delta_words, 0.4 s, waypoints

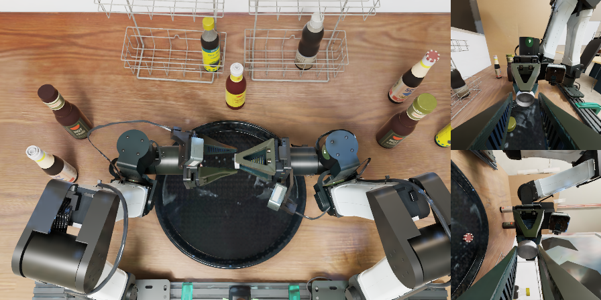R 28 702 227, -100 0 0, 0 -100 0, 30. L 8 698 227, 100 0 0, 0 0 -100, 40. Camera 896, 0 94 34, 100 0 0

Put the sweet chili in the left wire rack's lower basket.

R right 34 away 3 tipnear 3 cw 5 tipright 2 close 4 L left 27 down 3 away 5 tipaway 0 open 40
